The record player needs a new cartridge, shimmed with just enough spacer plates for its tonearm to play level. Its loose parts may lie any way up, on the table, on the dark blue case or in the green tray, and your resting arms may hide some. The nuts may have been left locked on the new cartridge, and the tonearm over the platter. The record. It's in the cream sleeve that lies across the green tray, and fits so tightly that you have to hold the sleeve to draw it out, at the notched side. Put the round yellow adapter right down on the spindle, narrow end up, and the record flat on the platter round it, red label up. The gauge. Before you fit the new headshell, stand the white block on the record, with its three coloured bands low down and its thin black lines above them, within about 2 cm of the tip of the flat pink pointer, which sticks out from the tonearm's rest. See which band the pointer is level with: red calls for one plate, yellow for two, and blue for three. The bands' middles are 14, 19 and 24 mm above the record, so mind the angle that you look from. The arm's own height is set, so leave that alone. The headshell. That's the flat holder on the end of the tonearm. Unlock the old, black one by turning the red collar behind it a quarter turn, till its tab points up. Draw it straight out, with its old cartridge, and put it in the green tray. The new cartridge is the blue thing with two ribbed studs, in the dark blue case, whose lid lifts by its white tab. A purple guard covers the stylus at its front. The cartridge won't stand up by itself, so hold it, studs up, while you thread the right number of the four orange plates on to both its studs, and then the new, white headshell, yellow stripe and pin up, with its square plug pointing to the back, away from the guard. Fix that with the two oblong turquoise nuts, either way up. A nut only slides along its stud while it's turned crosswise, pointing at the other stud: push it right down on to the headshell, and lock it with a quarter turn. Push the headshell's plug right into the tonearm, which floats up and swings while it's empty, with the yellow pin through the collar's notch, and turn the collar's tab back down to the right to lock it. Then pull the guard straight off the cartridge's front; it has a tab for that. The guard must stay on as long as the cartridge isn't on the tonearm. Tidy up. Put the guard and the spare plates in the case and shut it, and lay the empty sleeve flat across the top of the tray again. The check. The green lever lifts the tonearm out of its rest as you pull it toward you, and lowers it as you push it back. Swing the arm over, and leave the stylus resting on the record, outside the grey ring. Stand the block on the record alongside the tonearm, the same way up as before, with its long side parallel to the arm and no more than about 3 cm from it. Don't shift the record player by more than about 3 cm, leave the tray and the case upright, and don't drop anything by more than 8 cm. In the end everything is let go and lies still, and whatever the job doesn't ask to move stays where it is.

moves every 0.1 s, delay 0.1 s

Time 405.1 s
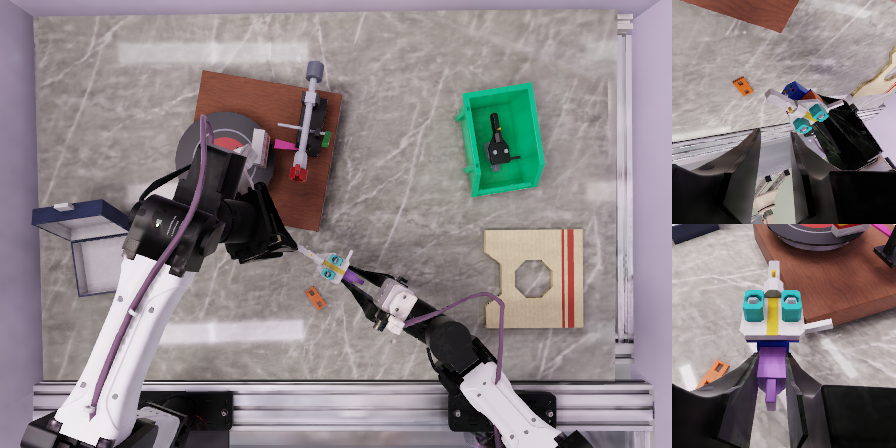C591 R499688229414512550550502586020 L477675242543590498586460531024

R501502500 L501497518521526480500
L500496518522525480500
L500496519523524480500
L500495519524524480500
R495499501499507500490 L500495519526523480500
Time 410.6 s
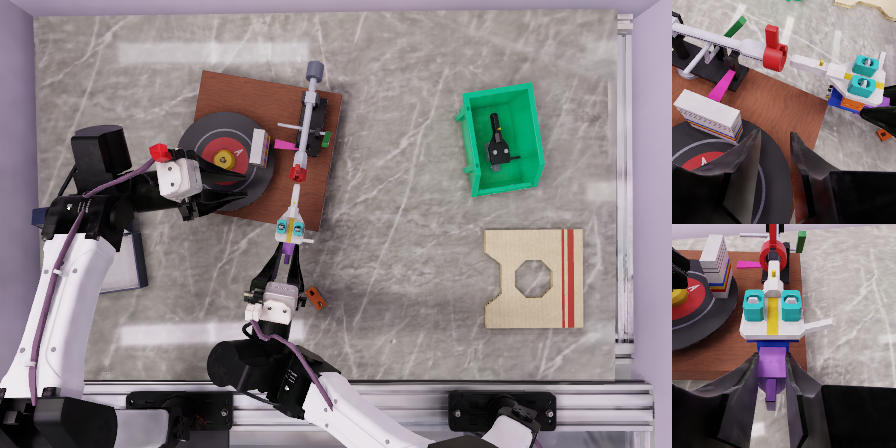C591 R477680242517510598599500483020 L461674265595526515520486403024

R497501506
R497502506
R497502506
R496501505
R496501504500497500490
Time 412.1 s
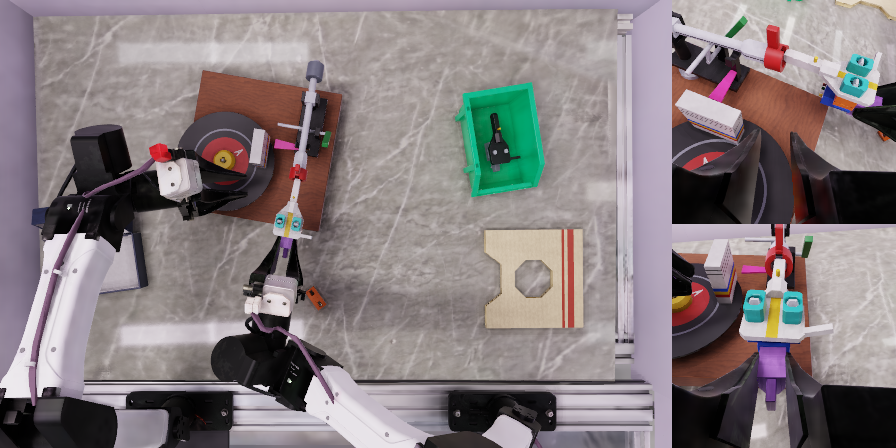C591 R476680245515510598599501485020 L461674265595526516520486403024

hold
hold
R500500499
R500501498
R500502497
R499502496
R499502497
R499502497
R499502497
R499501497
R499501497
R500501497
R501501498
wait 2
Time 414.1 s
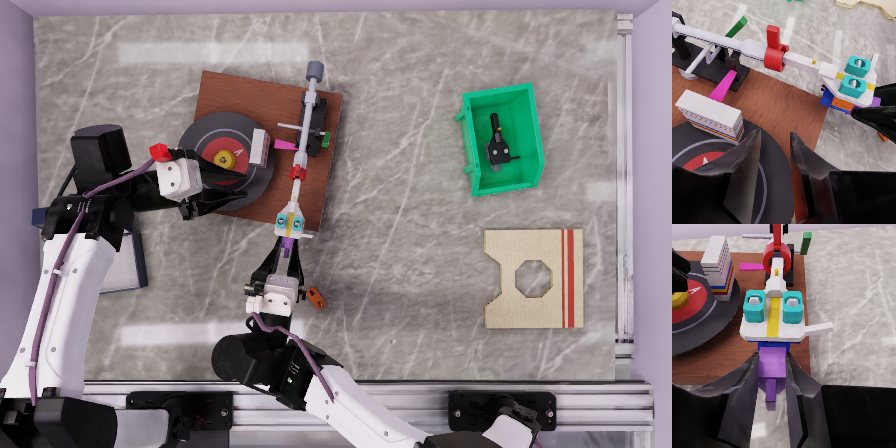C591 R477680245515510598599500485020 L461674265595526516520486403024

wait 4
R499499499
R500498498
R500498498
R500497498
R501497499
R501496499
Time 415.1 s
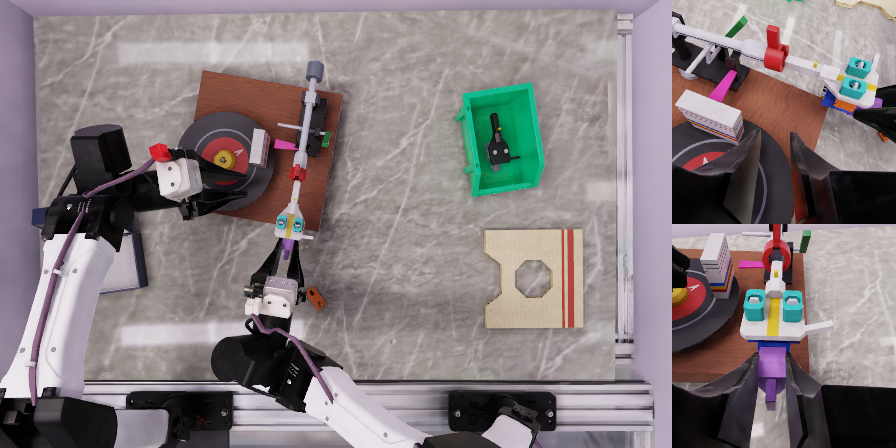C591 R477681244515510598599499485020 L461674265595526516520486403024

R501496500
R500496500
R500495500
R500495500
R500496500
R500496500
R500495500
R500496500
R500496500
R500496500
R500496500
R500496500
R499495501
R499495501
R498494501
R498494501
R498495501
R498494501
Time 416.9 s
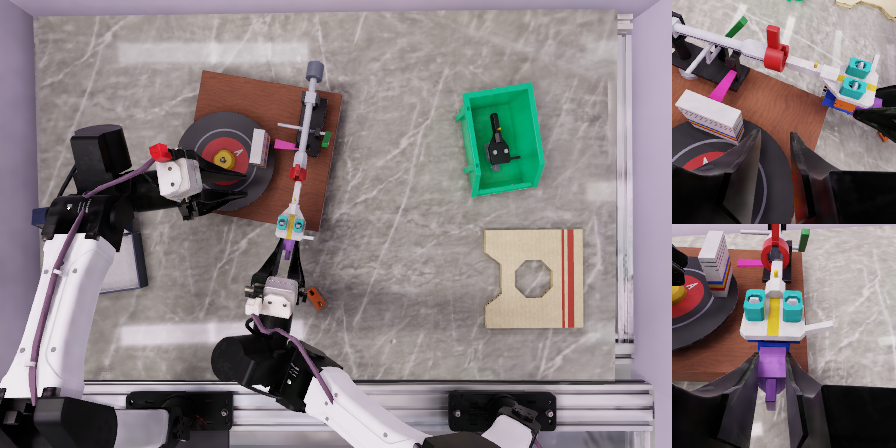C591 R477681244516510598599499484020 L461674265595526516520486403024

R498494501
R498494501
R498494501
R498494501
R498494501
R498494501
R498495501
R499496501
R500498501
hold
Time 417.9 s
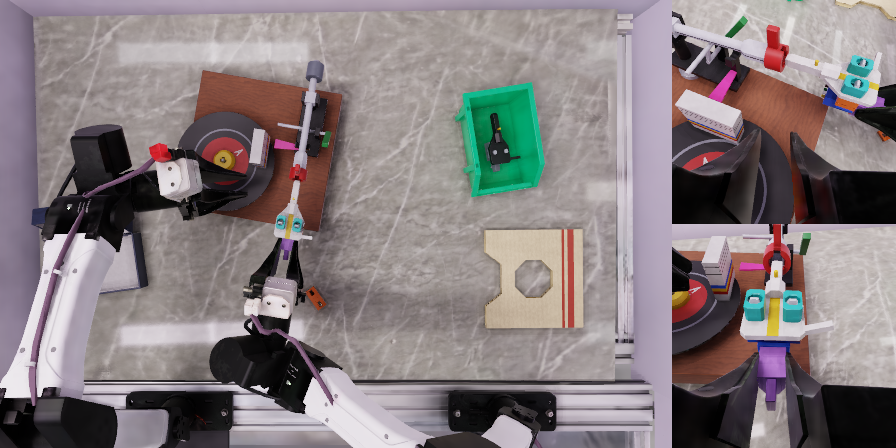C591 R477680244516510598599500484020 L461674265595526516520486403024

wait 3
R501501503
R501502503
R501502504
R500502504499499501490
R500503505
R500503506
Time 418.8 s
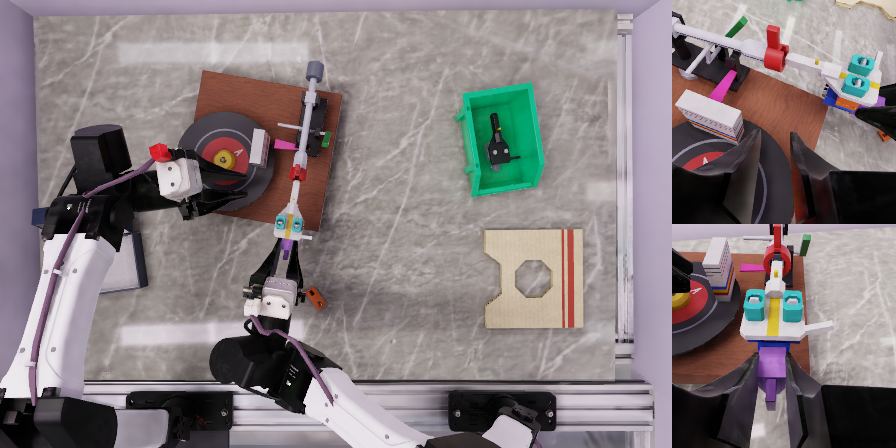C591 R477680244516510598599500484020 L461674265595526516520486403024

R501503506
R500503506
R499503505
R498504504
R498504504
R498503503
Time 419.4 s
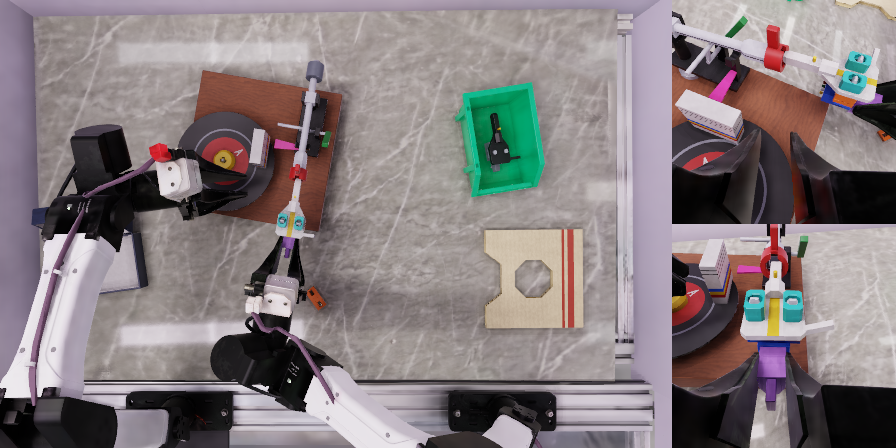C591 R477680245516510598599500484020 L461674265595526516520486403024

R498503503
R499503502
R499502501
R499502500
R500502500
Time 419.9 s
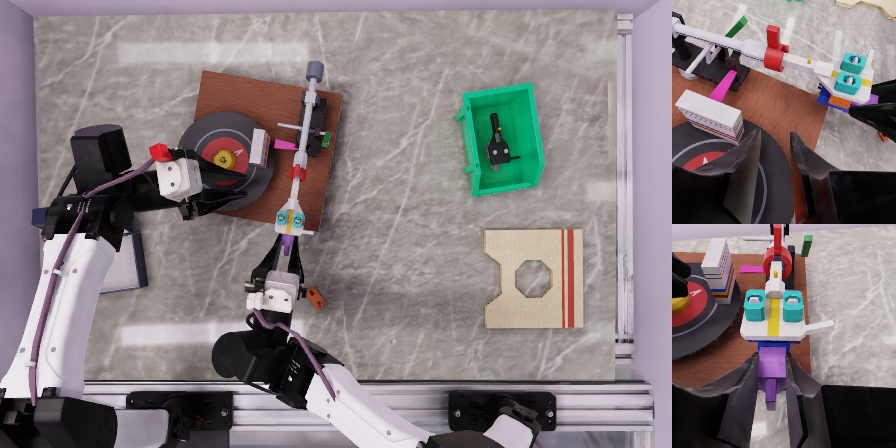C591 R477680246515511598599501485020 L461674265595526516520486403024

R501502499
R501502499
R501502499
R501502499
R501502499
R501502500
R501502499
R501502501
R502503503
R502503504499500499490
R502503505
R503504506
R502504506498499499490
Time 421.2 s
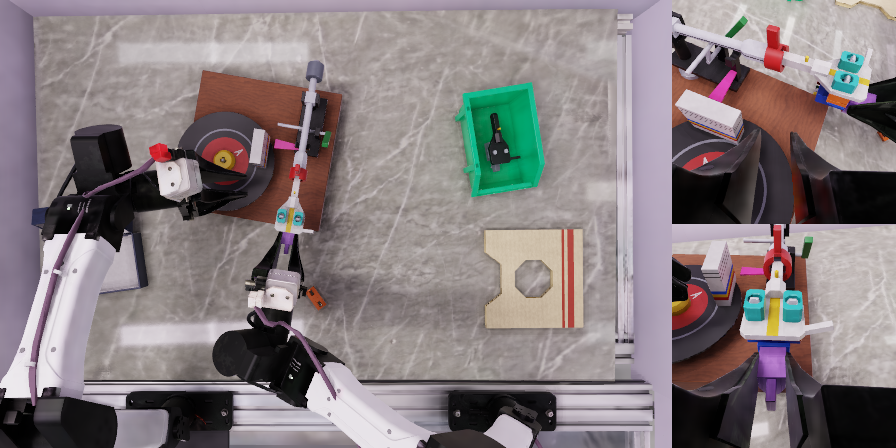C591 R477680247515511598599502485020 L461674265595526516520486403024

R502504506
R501504506
R501504506
R501504505
R500504506
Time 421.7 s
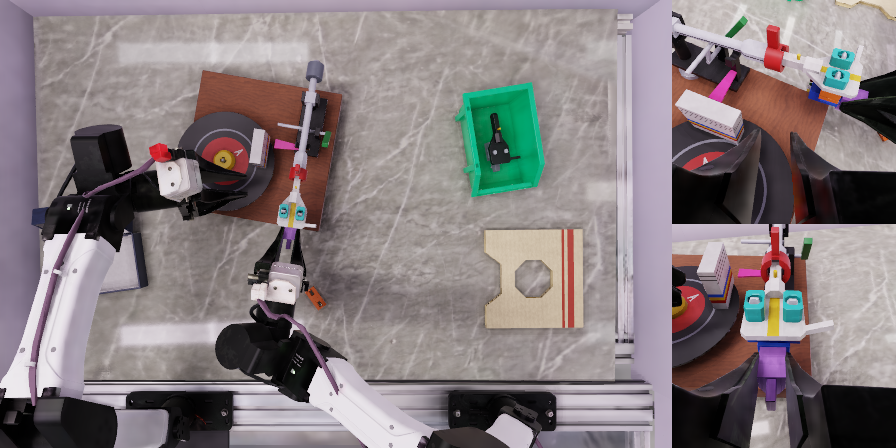C591 R478680249514512598599502485020 L461674265595526516520486403024

R500504506
R500503505
R499504504
R499504503
R499504502
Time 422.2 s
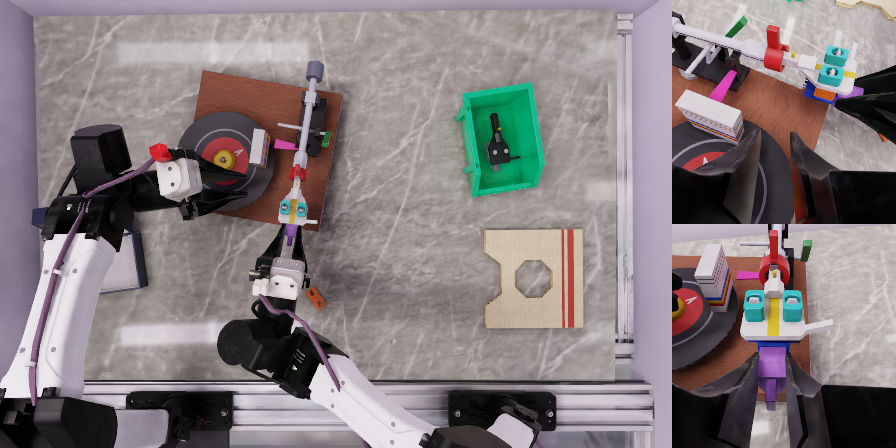C591 R478680250514513598599502485020 L461674265595526516520486403024

R499504502
R499504502
R499504501
R499504501
R499504501
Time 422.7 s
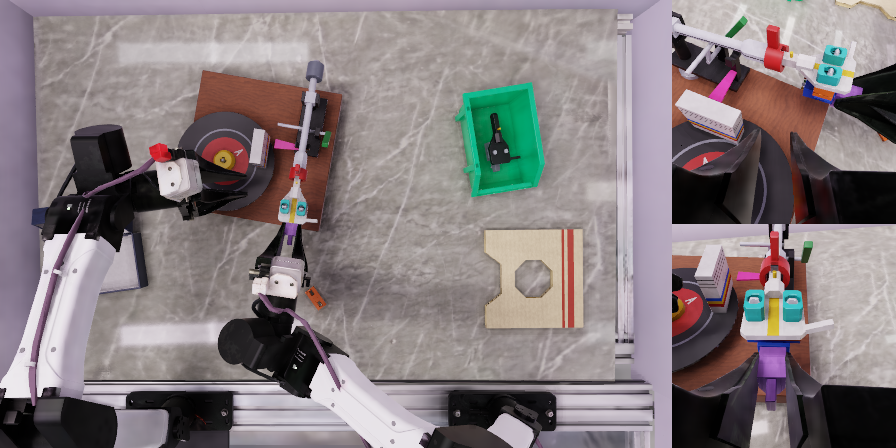C591 R478680250514513598599501486020 L461674265595526516520486403024

R499504500
R499504500
R499502500
hold
hold
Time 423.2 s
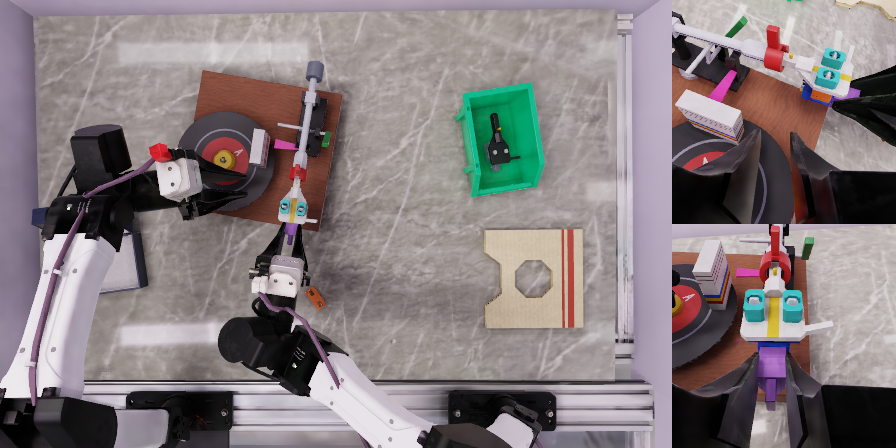C591 R478681250514513598599500486020 L461674265595526516520486403024

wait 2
R499499502
R499499504
R500500506
R501501507
R501501508
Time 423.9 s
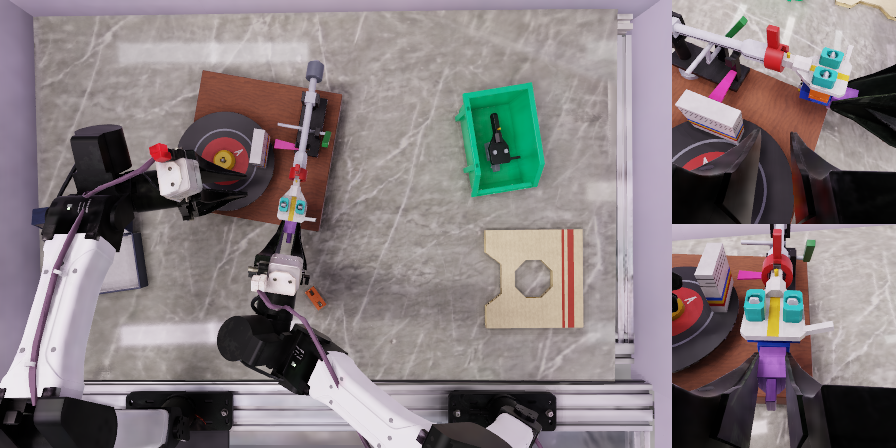C591 R478681251514513598599501486020 L461674265595526516520486403024

R501500507
R500499507
R500499507
R499499505
R499500503
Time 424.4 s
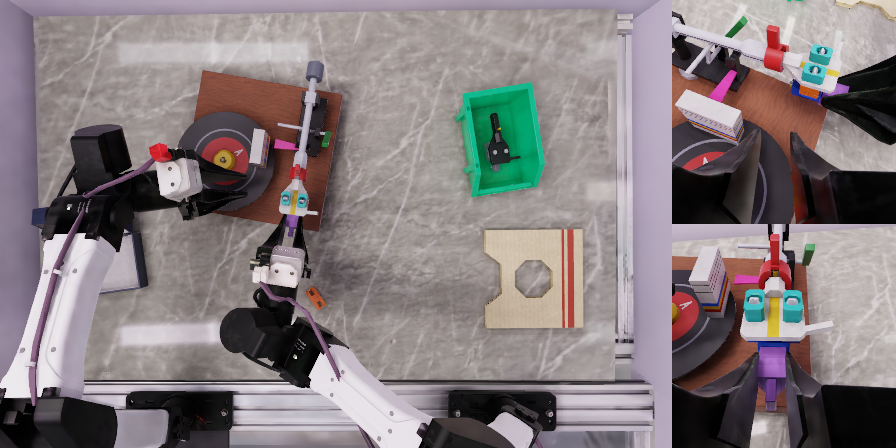C591 R478681254514513598599501485020 L461674265595526516520486403024

R499500502
hold
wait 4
R501499502
R501499503
R501499503
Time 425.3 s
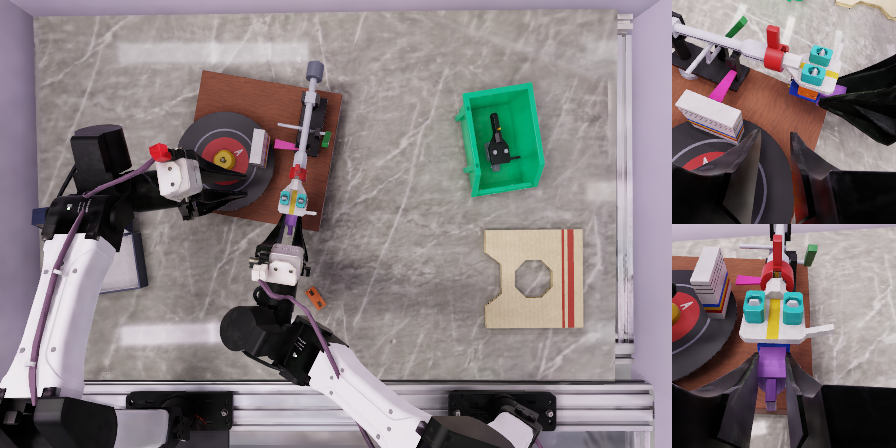C591 R478681254514513598599500486020 L461674265595526516520486403024

R502499504
R502500504
R502500504
R502500503
R502499503
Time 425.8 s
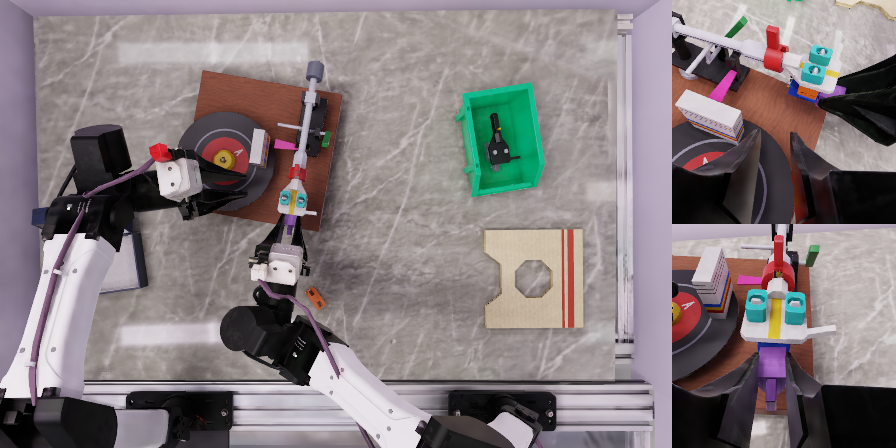C591 R478682254513513598599500487020 L461674265595526516520486403024

R502499503
R503499503
R502499503
R502499503
R502499503
R502499503
R502499503
R502499503
R502499503
R502499502 L512496506500502503482
R502499502 L523492512499504506482
R502499502 L528489517499505508488
R502499502 L532492518499506509500
R502499502 L526504513495504509500
